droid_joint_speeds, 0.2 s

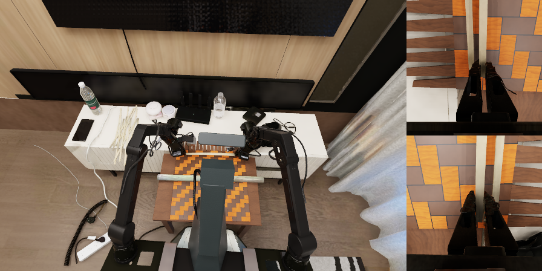R joints 21 123 -106 38 7 -70, 428 -124 38, 0 38 -93, 100 1 0, 7. L joints -17 118 -95 32 -13 71, 419 153 40, 4 -38 -92, -100 -6 -1, 7. Camera -147 26 1049, 56 3 -83, 6 -100 1

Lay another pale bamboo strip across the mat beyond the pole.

[-0.01, 0.05, 0.05, -0.10, 0.01, -0.01, 1.00, 0.01, 0.07, 0.03, -0.09, -0.01, 0.01, 1.00]
